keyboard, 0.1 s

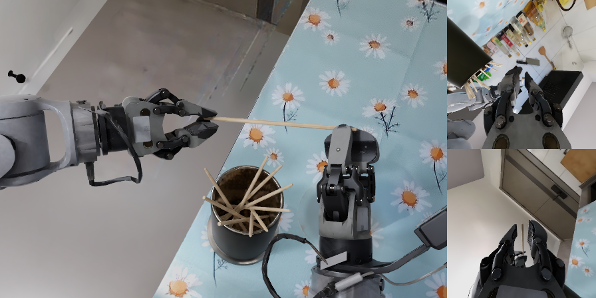R 138 436 227, 2 -40 91, 56 76 33, 22. L -19 523 297, 95 22 24, -5 -63 77, 5. Camera 757, 0 90 43, 100 0 0

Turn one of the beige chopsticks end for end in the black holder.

R> r1 x22 L> x5
